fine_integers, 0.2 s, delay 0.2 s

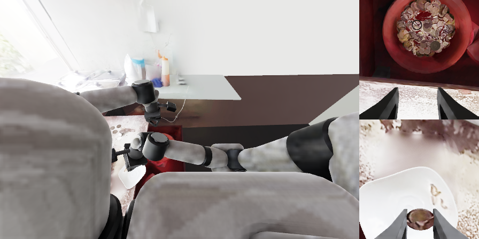R 232 265 58, -26 46 -85, 86 50 1, 23. L 436 182 112, 0 0 -100, -99 -17 0, 36. Base. Camera 64 58 513, 70 0 -71, 0 -100 0
23199,26527,5774,-13097,-22852,-3820,2279,43570,18182,11243,23994,-20271,43,3578,0,0,0

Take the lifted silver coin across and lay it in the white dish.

23343,26722,5106,-13167,-22860,-3851,1839,43571,18176,11251,23986,-20286,54,3716,-1,2,2
